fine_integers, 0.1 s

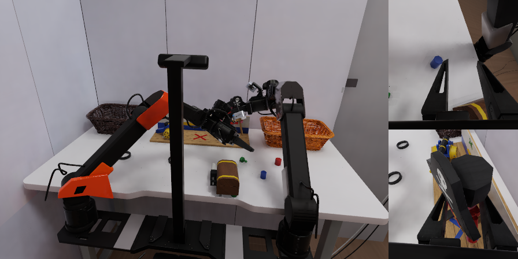R 496 -148 160, 19 94 -29, 97 -22 -8, 37. L 225 -206 107, -41 -85 -32, -83 20 52, 35. Camera -556 -117 520, 90 13 -41, 14 -99 1
49576,-14767,16021,-16237,-12290,-11272,3659,22487,-20595,10701,14426,-12639,3693,3520

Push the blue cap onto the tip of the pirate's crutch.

49580,-14770,16015,-16246,-12291,-11272,0,21831,-23296,9777,13328,-13766,4819,3564
